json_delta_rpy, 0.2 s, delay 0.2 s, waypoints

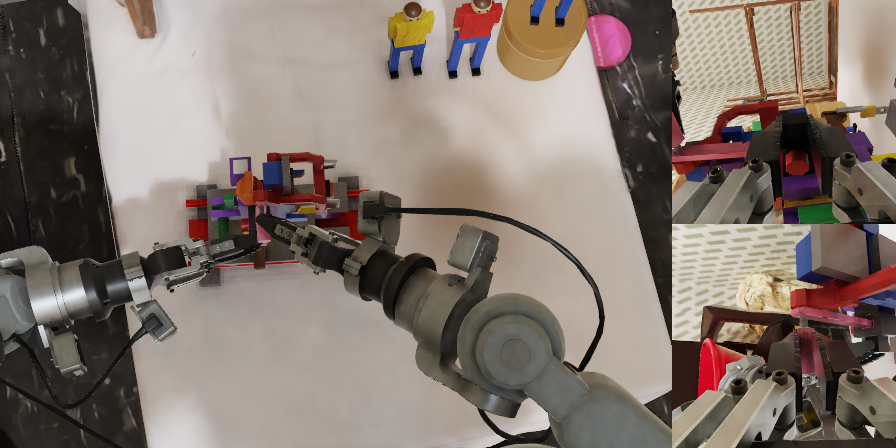R 388 32 268, 64 62 -45, -9 -53 -85, 12. L 393 51 182, 6 -100 -7, 4 7 -100, 16. Camera 107 33 1359, 23 -6 -97, -25 -97 0

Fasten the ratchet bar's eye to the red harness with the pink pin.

{"right": {"position": {"x": 10.6, "y": -2.7, "z": 1.6}, "rotation": {"roll": 0.0, "pitch": -0.3, "yaw": -0.5}, "grip": 0.00}, "left": {"position": {"x": -0.3, "y": 0.3, "z": -0.1}, "rotation": {"roll": -0.3, "pitch": 0.1, "yaw": -0.1}, "grip": 0.00}}
